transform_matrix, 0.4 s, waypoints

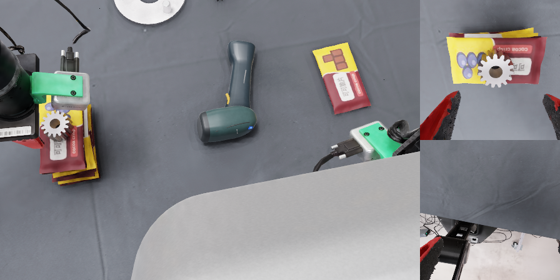R 188 -174 176, -9 3 -100, 15 -99 -4, 98. L 416 243 173, -2 0 -100, -99 12 2, 73. Camera 156 57 785, 27 -6 -96, -22 -98 0
right matrix: 0.985 0.147 -0.087 0.188 0.150 -0.988 0.029 -0.174 -0.082 -0.041 -0.996 0.176; gripper: 0.098
left matrix: -0.124 -0.992 -0.015 0.416 -0.992 0.124 0.000 0.243 0.002 0.015 -1.000 0.173; gripper: 0.073

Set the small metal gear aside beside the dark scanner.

left matrix: -0.138 -0.990 -0.010 0.417 -0.990 0.138 -0.002 0.232 0.003 0.010 -1.000 0.118; gripper: 0.072
